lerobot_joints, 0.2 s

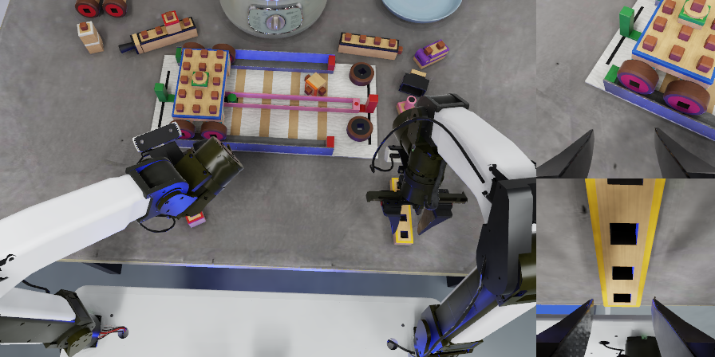R joints 7 101 64 -80 -3 9, 190 -266 43, -49 0 -87, 0 -100 0, 42. L joints -49 88 58 -43 -43 -67, 292 142 109, 63 27 -73, 42 -91 2, 43. Camera -2 -28 795, 35 2 -94, 3 -100 -1
{"right_j1.pos": 7.4, "right_j2.pos": 101.1, "right_j3.pos": 64.4, "right_j4.pos": -79.9, "right_j5.pos": -3.2, "right_j6.pos": 8.6, "right_grip.pos": 48, "left_j1.pos": -49.2, "left_j2.pos": 87.6, "left_j3.pos": 58.5, "left_j4.pos": -43.1, "left_j5.pos": -42.6, "left_j6.pos": -67.2, "left_grip.pos": 49}

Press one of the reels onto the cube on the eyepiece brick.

{"right_j1.pos": 6.9, "right_j2.pos": 101.2, "right_j3.pos": 68.5, "right_j4.pos": -83.1, "right_j5.pos": -3.4, "right_j6.pos": 7.8, "right_grip.pos": 49, "left_j1.pos": -43.7, "left_j2.pos": 90.7, "left_j3.pos": 62.3, "left_j4.pos": -38.0, "left_j5.pos": -40.5, "left_j6.pos": -58.8, "left_grip.pos": 49}
